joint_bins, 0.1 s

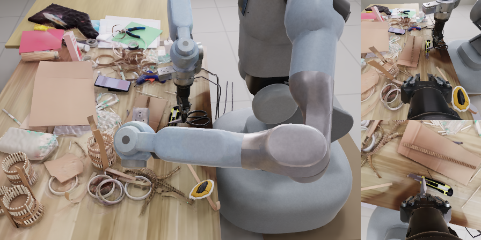R joints 8 62 -82 108 144 -6 67, 280 -43 55, 1 0 -100, 14 -99 0, 18. L joints 24 -31 21 -88 -15 3 72, 400 191 161, -10 -61 -78, -99 16 0, 27. Camera 371 918 973, -6 -72 -69, -100 9 0

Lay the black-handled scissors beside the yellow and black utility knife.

126 119 129 132 129 136 127 0 128 128 128 128 128 128 128 70
